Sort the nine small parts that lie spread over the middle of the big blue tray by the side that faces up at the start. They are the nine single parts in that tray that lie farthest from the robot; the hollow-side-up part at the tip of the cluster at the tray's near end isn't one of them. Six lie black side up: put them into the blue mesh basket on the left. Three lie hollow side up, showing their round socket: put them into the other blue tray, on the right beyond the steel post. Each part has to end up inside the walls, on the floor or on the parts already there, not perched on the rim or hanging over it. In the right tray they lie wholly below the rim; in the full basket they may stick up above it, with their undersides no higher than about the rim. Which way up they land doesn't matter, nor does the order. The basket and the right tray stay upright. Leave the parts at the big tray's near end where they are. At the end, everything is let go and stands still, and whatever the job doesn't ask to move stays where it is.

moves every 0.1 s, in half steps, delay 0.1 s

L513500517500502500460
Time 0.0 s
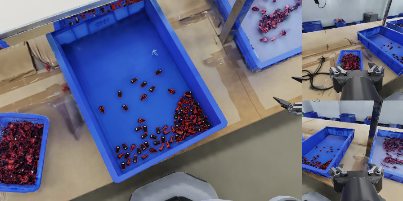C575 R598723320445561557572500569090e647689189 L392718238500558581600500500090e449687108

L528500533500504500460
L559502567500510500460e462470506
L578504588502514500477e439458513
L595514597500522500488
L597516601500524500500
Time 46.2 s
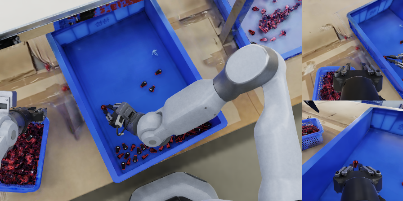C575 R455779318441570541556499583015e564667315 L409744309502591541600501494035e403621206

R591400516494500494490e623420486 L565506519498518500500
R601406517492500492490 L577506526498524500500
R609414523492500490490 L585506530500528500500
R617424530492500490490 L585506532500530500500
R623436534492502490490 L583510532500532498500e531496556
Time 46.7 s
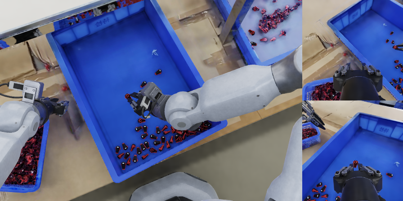C575 R482755323448578535556500583015e596647308 L429744317510591540596501474035e410617219

R624444538493502488490 L582510534500534498500e533498558
R626452540491502486490e616484423 L579514532500534500500
R628454548491502488490e604490423 L581514532500536500500
R630460552491504488490 L583520532500536500500
R631464556491504486490 L580522534502536500500
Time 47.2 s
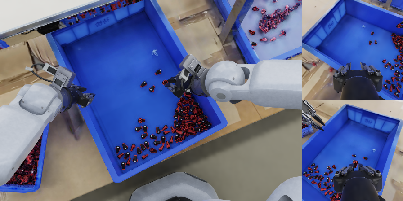C575 R515743332458587528556500583015e624638291 L451746325523591535583500445035e417618233

R629472556491504486490 L579528532500534500500
R631478560491506486490e490402449 L577532532500534500500
R643484565491504482490e472400461 L576538534500534498500e519550557
R647488567493504482490 L573544532500530498500e513560555
R643496567493506482490 L569552531500526498500
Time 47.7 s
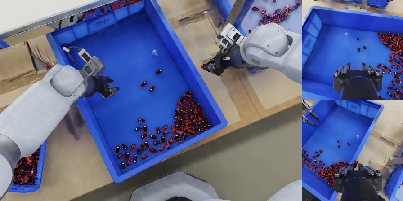C575 R548739344471594518556501583015e629626278 L471754332534590527562500422035e425626247

R637502563491506484490e466462502 L569556529500526500500
R639508565491504484490e455466518 L557558525500522500500
R641514569491504484490 L549558522500518500500e506574536
R637528567491504484490 L533554518500510500500e491574524
R635536569493504484490 L531546516
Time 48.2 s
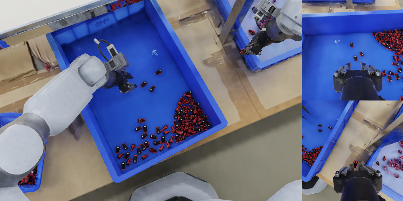C575 R581741358484598510557501582015e622620281 L486767339538590520545501411035e431640259

R627552566493504486490e445528565 L516534511
R621562566493502486490e442546573 L512526507
R603580561493502486490 L504514504e484530497
R585592558495502488490 L502508500e476530493
R546596546496500490490
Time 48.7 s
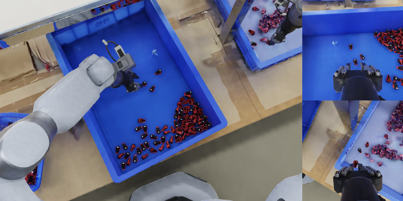C575 R609758372496600502558501581015e611632297 L490773341539590520544501410035e430648262

R520594539498502492490
R497574526 L496504498
R493556516 L496504498e484518493
R491532514 L496504498e480520493
R490522510
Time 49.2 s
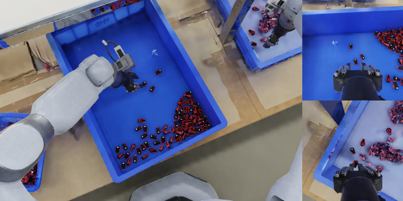C575 R613778378500600500559500581015e605649307 L490773341539590520545501410035e428651261

R494508510
R496502506
R496498506
R496498506
R496498504
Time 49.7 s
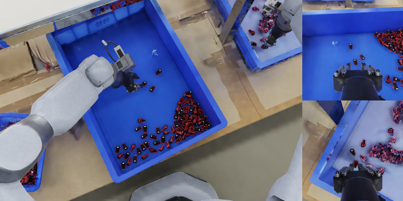C575 R612780379500600500559500581015e604651308 L490773341539590520545501410035e427652260

R498498504
hold
hold
hold
hold
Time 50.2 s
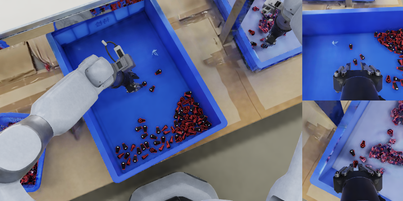C575 R612780379500600501559499581015e603651308 L490773341539590520545500411035e427653260

R500500498498500500514 L504516504
R500498498498500500513 L508534506
R502476500500500500520 L514540507500498500500
R502454500500500500512 L514538507e502542506
R502412500500500500507 L512526507e498538502
R502384496 L514518505
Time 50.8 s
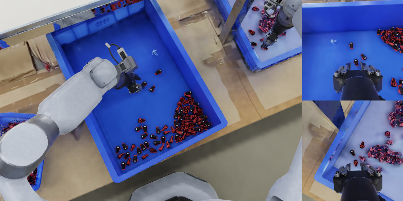C575 R612773380500600500559500581035e604647306 L491781342538590520545501411035e428659262

R502376502 L506508504502500498464
R502384498 L504504502502500500464
R500416498 L504500500500500500475
R500440500 L502500500500500500485
R502476496 L504500500500500500485e494510496
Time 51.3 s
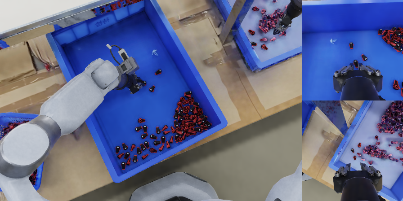C575 R612747380500600501559500581036e605632300 L492782342539590521546501411015e428662262

R502492498e488492501 L504500500500500500485e494510496
Re488496503
R504500496
hold
hold
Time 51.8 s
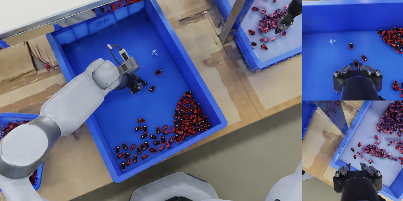C575 R612745379500600500559500581036e604630300 L493783342539590521546501411015e427663262

hold
hold
hold
hold
L490480490
L483462481
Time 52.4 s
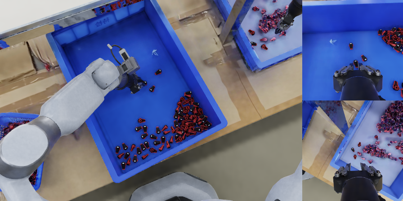C575 R612745379500600500559500581036e604630300 L493782342539590521546501411015e427663262

L461426468
L448404451500498500490
L429396443502494500490
L425402434500494500490
L413414430500492502490
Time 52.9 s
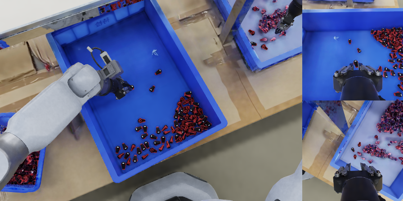C575 R612745379500600500559500581036e604630300 L479763331538590522549500413015e413648247

L405420431500492502490
L395434429500492500490
L391442431500490502490e461450390
L385458432500490502490e469460394
L381464436500490502490
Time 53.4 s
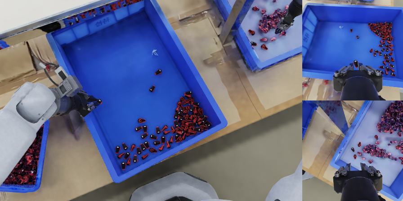C575 R612745379500600500559500581036e604630300 L453746314535591524556500417015e400637221

L371482440500488500490
L375490444500490500490
L368510448500488502490
L366520456502488502490
L372542464500490500490
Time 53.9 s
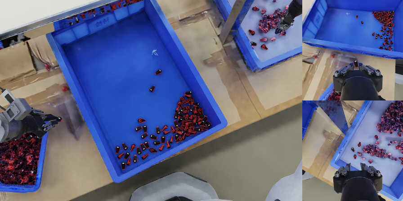C575 R612745379500600500559500581036e604630300 L421745298532591526562500422015e393637199

L375558472500490500490
L399574483500492502490
L418582494498494502490
L450568504
L469550511e497528528
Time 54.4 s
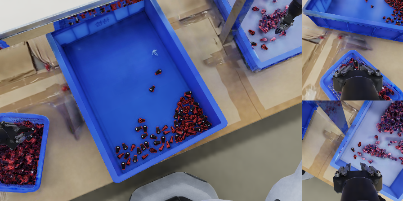C575 R612745379500600500559500581036e604630300 L397760293530591528567500425015e391644197

L485532511e497522518
L492524510
L496510508
L500502506
L500498506
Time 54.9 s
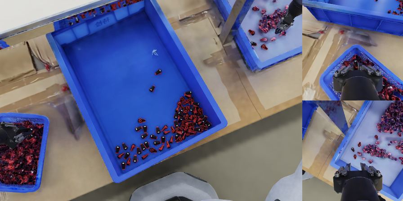C575 R612745379500600500559500581036e604630300 L393767295530591527567500426015e390648201

L500498506
L500498504
L502498504
hold
hold
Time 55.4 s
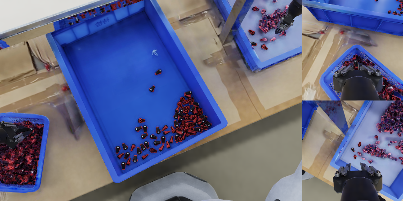C575 R612745379500600500559500581036e604630300 L393767295530591527567500426015e390648201

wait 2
L500500500500500500514
L500498500500500500513
L508480500500500500511
L514460499
L542436504502498500510
L566426509500496500509
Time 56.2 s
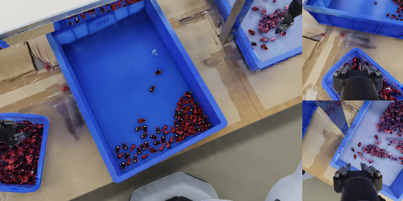C575 R612745379500600500559500581036e604630300 L396762296529591528568501426028e391646200

L599428525502496498507
L616438538502496498500
L630456538502496498500
L634468542502496500500
L636484541500494498500
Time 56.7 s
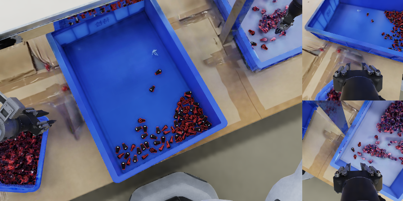C575 R612745379500600500559500581036e604630300 L420747304528591531573501431036e393640200

L636494543500494498500
L634508540500494498500
L634514540500494500500e537478596
L632524538498494500500e549476606
L626530540498494500500
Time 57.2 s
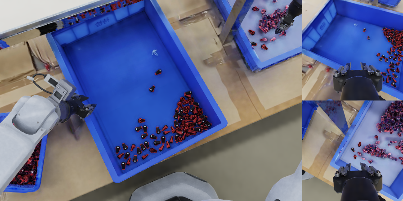C575 R612745379500600500559500581036e604630300 L454747317526590535578501438036e399637219

L622542542500494498500
L622548544500494500500e569508609
L616560540500494500500e581510612
L606568541500494500500
L585578530
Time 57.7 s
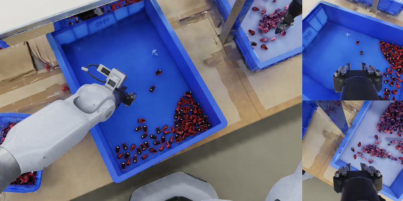C575 R612745379500600500559500581036e604630300 L484758328524590537583501444036e415639245

L575576528500498500500
L547562518e544540546
L532546508
L506524506
L500510500
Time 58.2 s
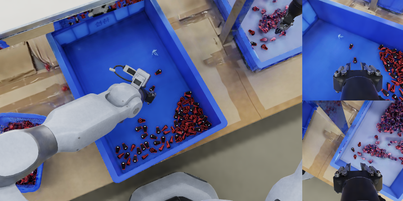C575 R612745379500600500559500581036e604630300 L498772333524590537583501445036e426649259

hold
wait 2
L500518504500498500500
L504536510
L506544510498498500500
L505538512
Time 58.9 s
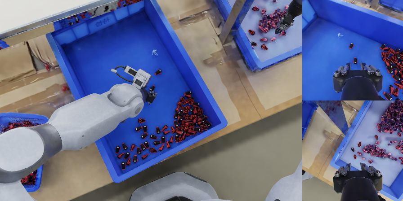C575 R612745379500600500559500581036e604630300 L499777335523590538584501446036e428652261

L506528510
L504522506e498532504
L502512504500500500463e492526498
L500506502500498500463
L498500502500498500474
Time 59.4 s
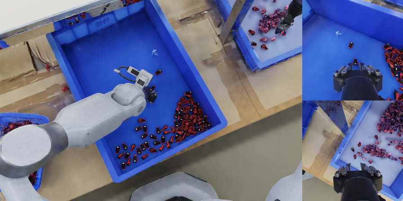C575 R612745379500600500559500581036e604630300 L500783336523590537584501446025e429658263

L498500500498500500484
L498500498498500500484
L498500500500500500484
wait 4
L492480496
L482460491
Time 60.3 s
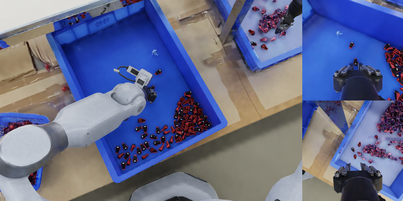C575 R612745379500600500559500581036e604630300 L500783337523590537584501447016e429659263

L459426482500504500490
L443404469500508500490
L420398462502510502490
L410406454500512502490
L398418447500512502490e454408408
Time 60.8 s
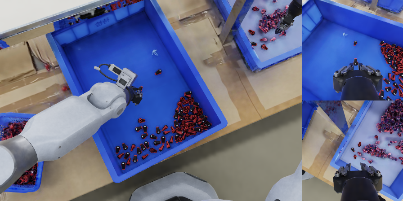C575 R612745379500600500559500581036e604630300 L486763329525590536581500441016e417643249

L393424445500514500490e465412402
L385436440500516502490
L379444442500514502490
L381454438500516502490
L379460440500516502490e477468405
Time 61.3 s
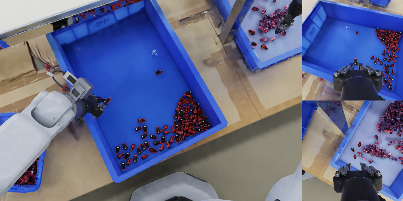C575 R612745379500600500559500581036e604630300 L459747314530590531571501430016e405628224

L377472438498516502490e480478413
L369478440500516502490
L367490440500514500490
L369500440500512502490
L371516442500512502490
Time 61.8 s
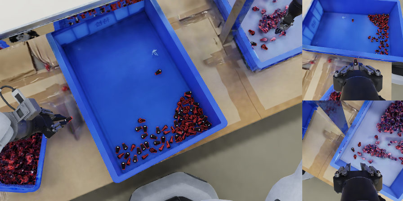C575 R612745379500600500559500581036e604630300 L429742297534591524558500418016e399626203

L375528442500512502490e474542451
L381552444500510502490e474552467
L394570449500508500490
L420584458498506500490
L439586469498504500490
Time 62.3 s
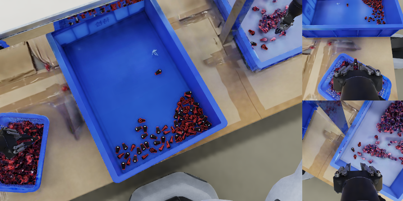C575 R612745379500600500559500581036e604630300 L401753284536591521547501412016e393636194

L465570482
L478554491
L490534498
L494526500
L496512502
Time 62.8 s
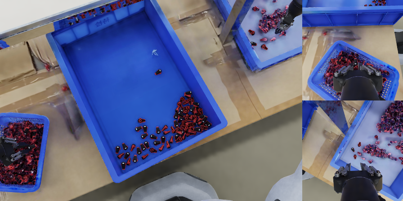C575 R612745379500600500559500581036e604630300 L395768280537591520547500412016e392642199

L498504502
L498498502
L498498502
L498498502
L498498502
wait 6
L498500500500500500514
L498500500500500500513
L504478504500500500519
